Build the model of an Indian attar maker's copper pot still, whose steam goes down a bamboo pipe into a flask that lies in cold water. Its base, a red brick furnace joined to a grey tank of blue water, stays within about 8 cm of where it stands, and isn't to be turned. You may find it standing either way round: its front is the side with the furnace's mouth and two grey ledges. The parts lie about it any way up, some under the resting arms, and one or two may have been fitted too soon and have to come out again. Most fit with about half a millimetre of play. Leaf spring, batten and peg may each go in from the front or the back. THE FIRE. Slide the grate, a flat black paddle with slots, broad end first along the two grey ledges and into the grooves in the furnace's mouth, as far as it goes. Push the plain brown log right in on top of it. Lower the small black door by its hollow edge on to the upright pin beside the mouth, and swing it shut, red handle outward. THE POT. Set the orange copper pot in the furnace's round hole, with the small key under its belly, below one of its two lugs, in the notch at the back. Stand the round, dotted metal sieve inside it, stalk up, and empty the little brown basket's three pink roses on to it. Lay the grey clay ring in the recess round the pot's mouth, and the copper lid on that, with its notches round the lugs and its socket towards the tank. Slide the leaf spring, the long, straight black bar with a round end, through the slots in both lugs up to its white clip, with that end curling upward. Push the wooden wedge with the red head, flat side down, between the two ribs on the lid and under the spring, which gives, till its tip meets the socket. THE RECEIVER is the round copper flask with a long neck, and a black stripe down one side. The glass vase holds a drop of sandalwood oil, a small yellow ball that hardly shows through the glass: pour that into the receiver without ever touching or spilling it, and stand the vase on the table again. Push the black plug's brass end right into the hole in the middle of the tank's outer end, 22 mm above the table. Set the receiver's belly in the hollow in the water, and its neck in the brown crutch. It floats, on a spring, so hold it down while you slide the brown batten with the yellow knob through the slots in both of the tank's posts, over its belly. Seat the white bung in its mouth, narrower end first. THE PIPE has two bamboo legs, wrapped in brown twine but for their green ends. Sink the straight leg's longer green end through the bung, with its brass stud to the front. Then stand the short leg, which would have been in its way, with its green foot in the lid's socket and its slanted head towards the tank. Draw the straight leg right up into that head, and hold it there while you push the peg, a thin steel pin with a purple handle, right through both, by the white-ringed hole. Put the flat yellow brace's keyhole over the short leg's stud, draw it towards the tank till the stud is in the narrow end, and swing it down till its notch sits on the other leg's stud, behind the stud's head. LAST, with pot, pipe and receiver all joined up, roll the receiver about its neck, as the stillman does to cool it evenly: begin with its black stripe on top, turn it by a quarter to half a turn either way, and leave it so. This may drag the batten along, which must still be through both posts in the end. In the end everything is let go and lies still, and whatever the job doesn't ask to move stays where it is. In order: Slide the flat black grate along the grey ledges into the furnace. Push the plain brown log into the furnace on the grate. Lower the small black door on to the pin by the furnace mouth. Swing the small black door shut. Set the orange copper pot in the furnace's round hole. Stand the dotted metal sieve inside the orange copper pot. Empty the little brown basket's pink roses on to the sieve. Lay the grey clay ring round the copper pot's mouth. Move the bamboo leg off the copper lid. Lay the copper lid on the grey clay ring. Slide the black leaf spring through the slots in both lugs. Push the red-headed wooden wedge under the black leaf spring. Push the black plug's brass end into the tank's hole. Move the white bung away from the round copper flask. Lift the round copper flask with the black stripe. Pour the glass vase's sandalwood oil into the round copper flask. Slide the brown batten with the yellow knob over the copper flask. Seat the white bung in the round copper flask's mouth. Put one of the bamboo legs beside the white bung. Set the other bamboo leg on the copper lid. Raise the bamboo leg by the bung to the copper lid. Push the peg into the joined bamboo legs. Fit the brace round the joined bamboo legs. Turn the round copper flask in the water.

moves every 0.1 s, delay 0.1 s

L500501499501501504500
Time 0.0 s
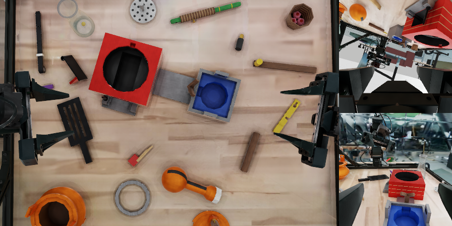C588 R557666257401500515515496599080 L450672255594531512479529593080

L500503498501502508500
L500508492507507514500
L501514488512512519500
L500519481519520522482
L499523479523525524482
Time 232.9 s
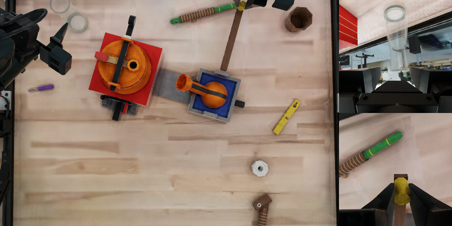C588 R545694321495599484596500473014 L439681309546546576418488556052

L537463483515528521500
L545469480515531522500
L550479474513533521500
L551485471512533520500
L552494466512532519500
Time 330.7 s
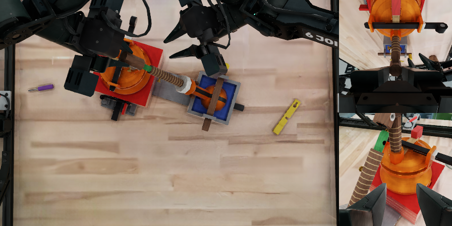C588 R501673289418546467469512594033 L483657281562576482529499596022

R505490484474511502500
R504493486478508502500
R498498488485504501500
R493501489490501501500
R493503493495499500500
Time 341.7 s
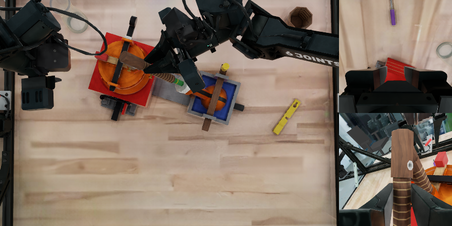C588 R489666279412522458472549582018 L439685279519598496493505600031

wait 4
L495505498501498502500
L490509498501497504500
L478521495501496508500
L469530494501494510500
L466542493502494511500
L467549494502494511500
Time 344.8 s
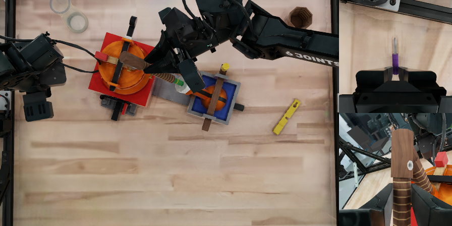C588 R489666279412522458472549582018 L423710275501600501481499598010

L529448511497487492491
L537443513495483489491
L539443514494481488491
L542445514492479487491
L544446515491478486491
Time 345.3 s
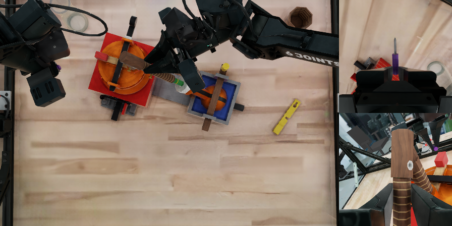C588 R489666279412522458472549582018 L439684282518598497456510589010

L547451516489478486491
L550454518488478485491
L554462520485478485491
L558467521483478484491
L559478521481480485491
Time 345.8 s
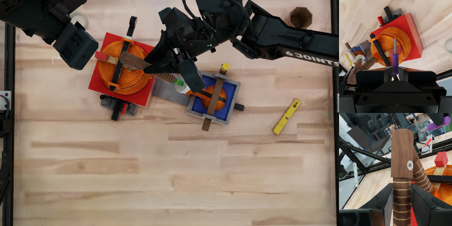C588 R489666279412522458472549582018 L464662292544589490432540561010

L558486521481482485491
L549495516482486488491
L541500511484489491491
L526506502488493494491
L517508495492496495491
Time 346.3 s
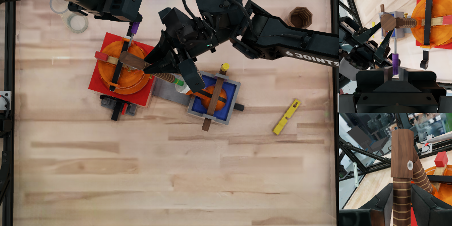C588 R489666279412522458472549582018 L488658300565573482431568526010

L507507493495499498491
L502504494
L500502496
L500501498
hold
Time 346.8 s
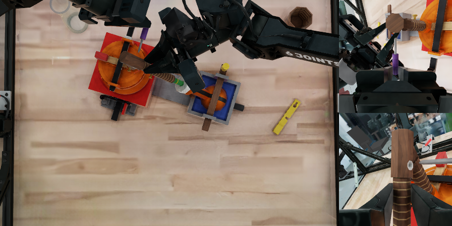C588 R489666279412522458472549582018 L491661298568570479433571521010

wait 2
L501500499501501499491
L502501498502501499491
L501500497
L499500496
L498501495
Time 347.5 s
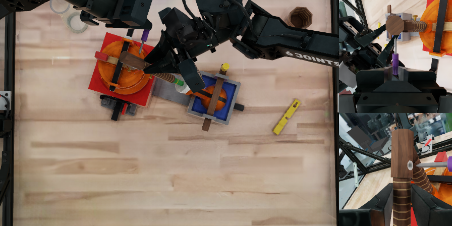C588 R489666279412522458472549582018 L491661297568570480434571523010

L498501494
L498501493
L498500493
L498501494
L498501496
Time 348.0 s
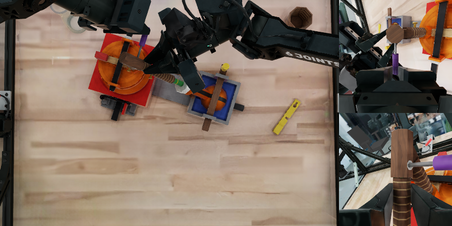C588 R489666279412522457472549582018 L490661294569570480434572523010

L499502498
hold
hold
hold
L498501496
L498501493501501500491
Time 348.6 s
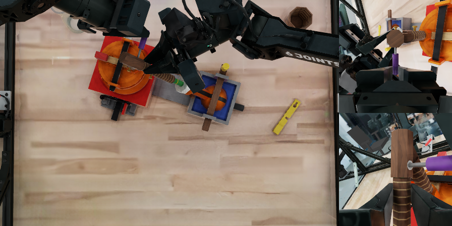C588 R489666279412522458472549582018 L490661293569570480434572523010

L497501491
L496500490
L497501492
L498501494
L499500497
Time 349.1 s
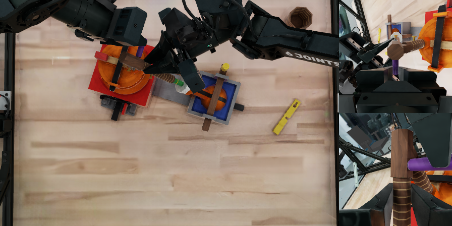C588 R489666279412522458472549583018 L489661289569570480434572524010

L500500499
L499501500
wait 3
L500500500500500499514
L500500500500500499511
L500501500500500500509
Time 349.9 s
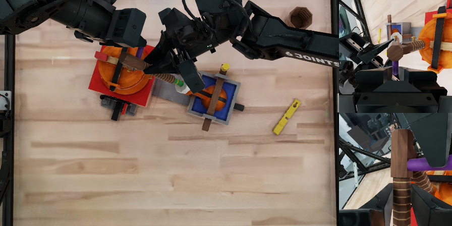C588 R489666279412522458472549583018 L489661289569570480435572524015

hold
hold
hold
L496496501
L491492502
L488488503
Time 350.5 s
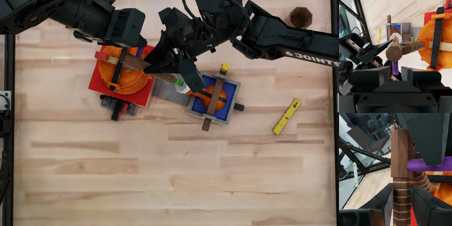C588 R489666279412522458473549583018 L488660289569570480434572524020

L487487503
L490490503
L494494502
L498497500
hold
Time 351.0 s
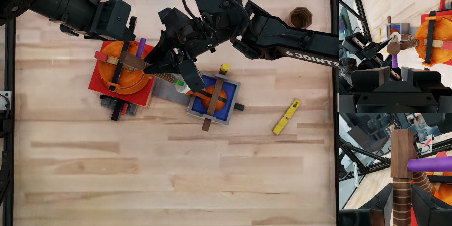C588 R489666279412522458472549583018 L483656291569570480434572524020

hold
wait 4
R500501500500500499514
R500500499500500500511
R500500500500500500509
hold
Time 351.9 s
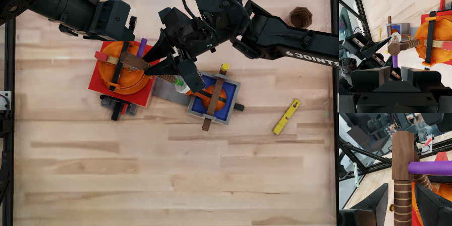C588 R489666279412522458472549583028 L483656290569570480435572524020

hold
hold
R506498503
R511498504
R515497507
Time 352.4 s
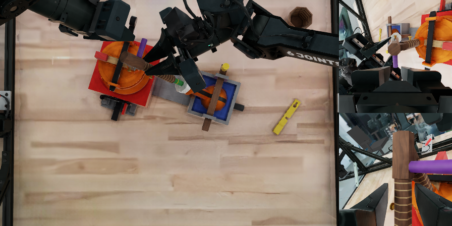C588 R491665280412522458473550582028 L483656290569570480435572524020

R516497507
R513498505
R508499503
R503500502
hold
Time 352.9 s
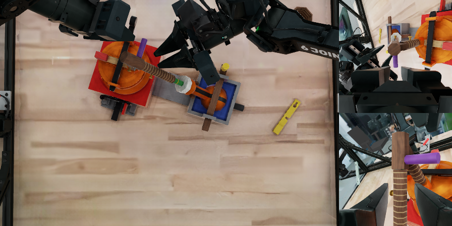C588 R496664282412522458473550582028 L483656290569570480435572524020

hold
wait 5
R504498500498502498500 L497495502501499500500
R507494502496504496500 L493489502
R509494500490508489500 L481491502506497502500
R509496497485511483500 L471496502512496503500
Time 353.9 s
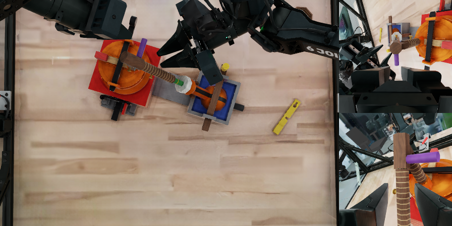C588 R498663282412524460478554581028 L481653291569570482434571525020

R512503492479515475500 L457511502520495505500
R515509487476518470500 L448522503525494507500
R521515482477521466500 L444528502526494509500
R525518480478522465500 L443528502526494510500
R532523477483523464500 L452524501522495509500
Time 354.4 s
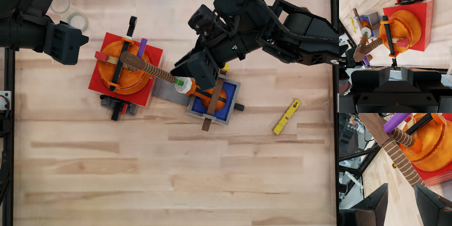C588 R506667277421554472533576556028 L457660291560578515424550542020

R537525476486524462500 L461520502518496508500
R544527474492524461506 L473514502512497506500
R548528473496524461506 L480511501508498504500
R550529473503523462505 L488507501505499503500
R551527474508522464500 L492505500504499502500
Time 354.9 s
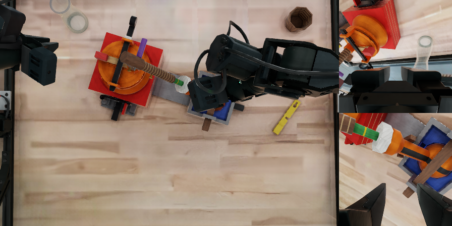C588 R528679263462592487590540520033 L441668291550578537418531548020

R551527474513523468500 L497502500
R551526473517525471500 L499502500
R548526472519527478500
R546526473521529483500
R542528478521528491500
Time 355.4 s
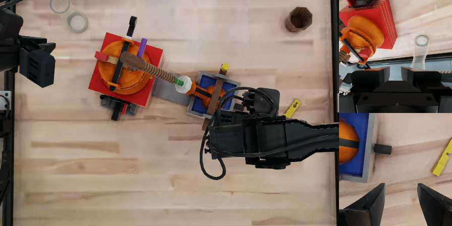C588 R553692249511598518598492481034 L440668291549578540417528548020

R539529482520527496500
R531527490515521500500
R525526495512516501500
R517521500507510501500
R511518502504506500500
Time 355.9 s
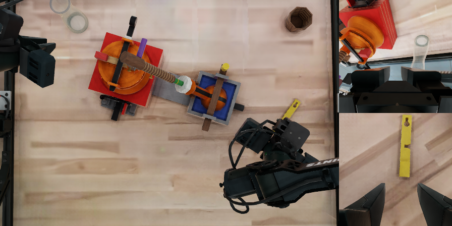C588 R569705243526589537583499445034 L440668291549578539417528548020

R505511503501504501500
R503507502
R501503501
hold
hold
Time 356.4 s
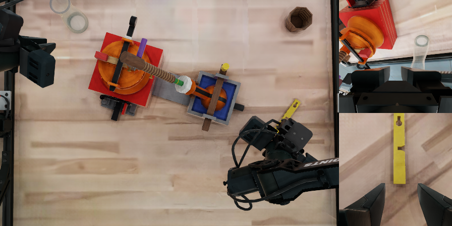C588 R571709244527589538581501441034 L440668291549578539417528548020

hold
R501506502
R502511504501500500500
R505515507
R506516507
R504513505
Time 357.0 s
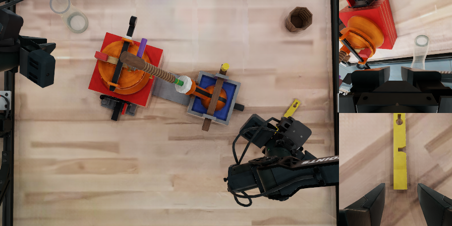C588 R573714245527588538580501441034 L440668291549578539417528548020

R502508503
R500503502500500500466
R500501501500500499466
R500500500500500500479
R500500500500500500486
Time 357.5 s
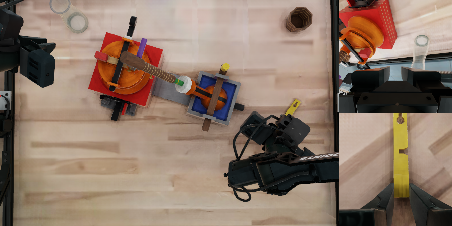C588 R573716246527588538581501441015 L440668291549578539417528548020

R500500500500500500486
R500500500500500500486
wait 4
R500496500
R500491500
R497480499498500501490
R494472499497501503490
R486459498490503508490
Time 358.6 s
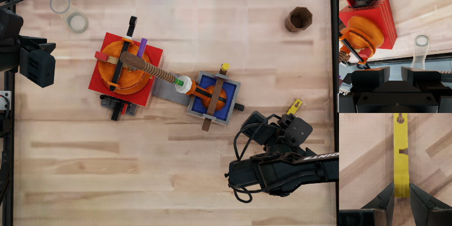C588 R573711246527589537580501441015 L440668291549578539417528548020

R479449497484504512490
R470444496477503518490
R466443495472502521490
R458449494470499525490
R451455493469496527490
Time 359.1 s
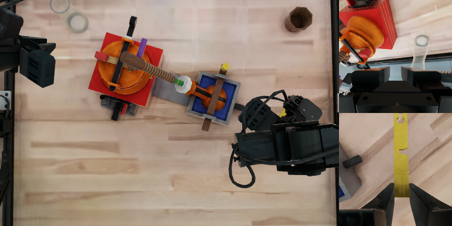C588 R559686245503600502577499436015 L440668291549578539417528548020

R443464496470493529490
R438470498472490530490
R437476505476488532490
R437478511479486534490
R441481521484484537490
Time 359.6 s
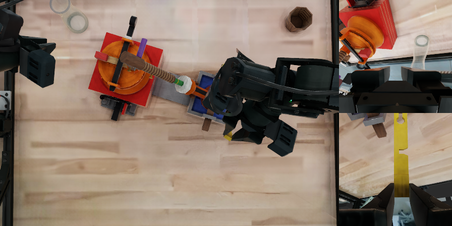C588 R530671245460578453584511447015 L440668291549578539417528548020

R445482527488483541490
R454486531495483544490
R462489533500484545490
R472492529508487543490
R478493524514490541490
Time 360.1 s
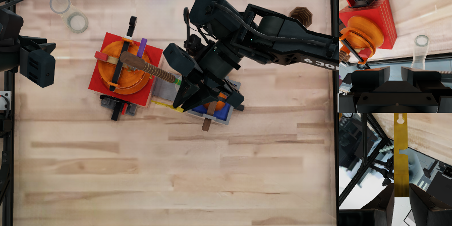C588 R506665259437532429569563466015 L440668291549578539417528548020

R484495518516494533490
R488497515515497525490
R493498514512501517490
R496501513509502512490
R500502510505502506490
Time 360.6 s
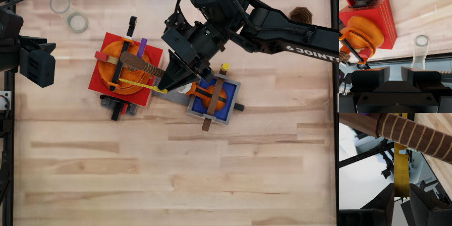C588 R499663268431516430533594488015 L440668291549578539417528548020

R501503507502502502490
R501502503
hold
hold
hold
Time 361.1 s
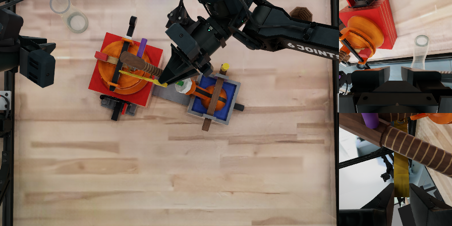C588 R499664270428516432530595491015 L440668291549578539417528548020

hold
R500500501
R501500501
R501500501501499499490
R502499501
R502499502
R501500501501499500490
R500499502
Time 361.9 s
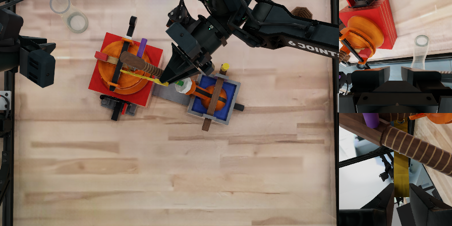C588 R499664271429517431531595492015 L440668291549578539417528548020

R500499502
R501500502
hold
R501501500
hold
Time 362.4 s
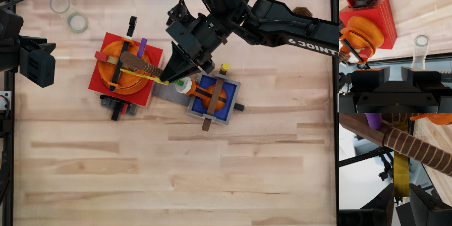C588 R499664271430517431531595493015 L440668291549578539417528548020

R501501501
R501501501
R500501501
R499501501
R499499501
hold
R500499500
R501499501
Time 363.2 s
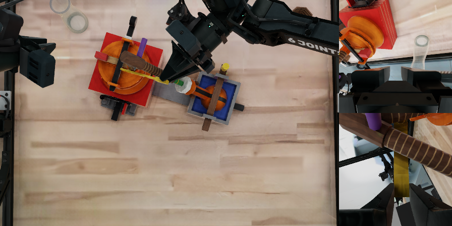C588 R499664272430517431531595493015 L440669291549578539417528548020

hold
R501499501
R501501500
R502502501
R501502501
hold
